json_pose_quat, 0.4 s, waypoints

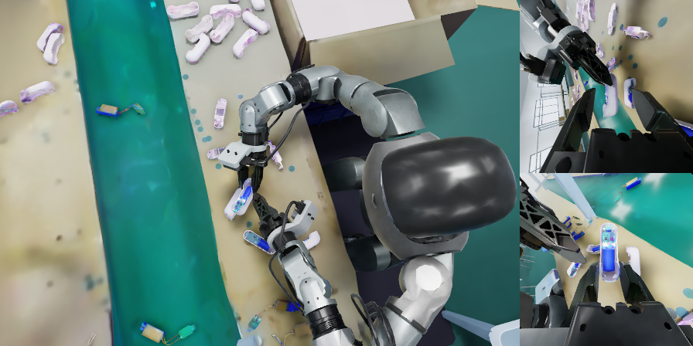R 269 -89 107, 21 82 -53, 74 -49 -46, 25. L 245 -47 126, 26 -81 -53, -39 41 -83, 53. Camera 266 48 864, -3 -21 -98, -99 16 0
{"right": {"position": [0.269, -0.089, 0.107], "rotation": [0.393, -0.816, -0.317, -0.282], "gripper": 0.025}, "left": {"position": [0.245, -0.047, 0.126], "rotation": [0.016, -0.239, 0.840, -0.487], "gripper": 0.053}}

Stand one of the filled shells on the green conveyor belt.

{"right": {"position": [0.329, -0.091, 0.085], "rotation": [0.286, -0.856, -0.236, -0.361], "gripper": 0.000}, "left": {"position": [0.212, -0.010, 0.110], "rotation": [-0.022, -0.226, 0.909, -0.351], "gripper": 0.054}}
